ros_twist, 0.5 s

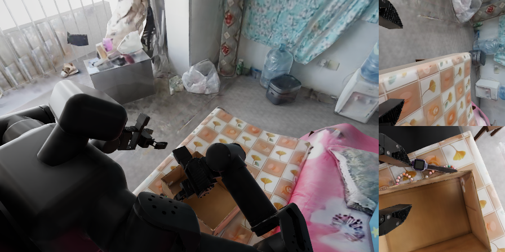R 272 -107 168, 6 26 -96, 92 -38 -4, 44. L 480 216 108, 80 -14 -59, -16 -99 3, 82. Camera -53 -360 963, 57 43 -70, 60 -80 0

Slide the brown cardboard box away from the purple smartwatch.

right_twist: {linear: {x: -0.013, y: 0.022, z: -0.015}, angular: {x: -0.24, y: 0.04, z: 0.24}}
right_gripper: {position: 0.044}
left_twist: {linear: {x: 0.000, y: 0.000, z: 0.000}, angular: {x: 0.00, y: 0.00, z: 0.00}}
left_gripper: {position: 0.082}
